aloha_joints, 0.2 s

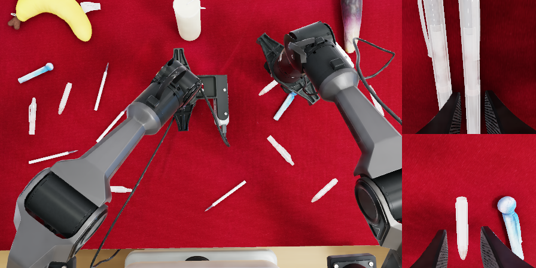R joints 16 131 -94 -3 60 72, 413 -176 46, -3 0 -100, -79 -62 2, 26. L joints -36 139 -102 7 55 47, 389 32 16, 9 1 -100, -99 -4 -9, 18. Camera 257 -10 853, 5 0 -100, -2 -100 -1
[-0.635, 2.429, -1.780, 0.116, 0.959, 0.822, 0.18, 0.276, 2.284, -1.647, -0.045, 1.044, 1.250, 0.26]

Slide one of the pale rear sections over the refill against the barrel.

[-0.629, 2.422, -1.788, 0.108, 0.981, 0.826, 0.25, 0.276, 2.284, -1.647, -0.045, 1.044, 1.250, 0.26]
